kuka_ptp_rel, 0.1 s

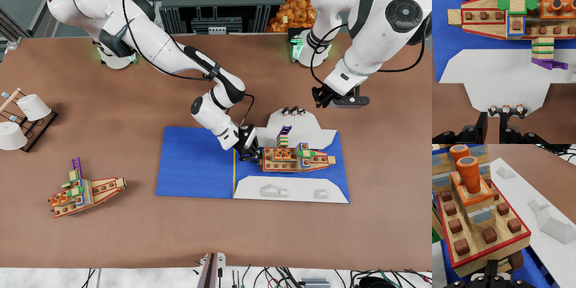R joints 44 65 15 -63 45 177 -62, 585 197 89, 34 71 -62, 89 -45 -2, 0. L joints 1 -14 -18 -132 -4 118 -11, 449 391 284, -1 0 -100, -5 -100 0, 18. Camera 826 30 936, -33 -2 -94, 0 100 -2

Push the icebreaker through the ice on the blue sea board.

R: PTP_REL {A1 0.94, A2 1.37, A3 -1.36, A4 2.32, A5 -0.63, A6 -0.65, A7 2.01}
R: GRIP(0.5)
L: GRIP(18.3)
